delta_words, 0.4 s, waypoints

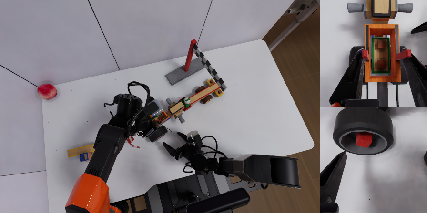R 50 771 77, -69 40 60, 71 52 48, 93. L -18 656 146, 53 78 34, 55 -2 -83, 45. Camera 823, 0 96 28, 100 0 0

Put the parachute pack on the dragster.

R right 0 tipaway 0 open 1 L down 11 cw 1 close 17
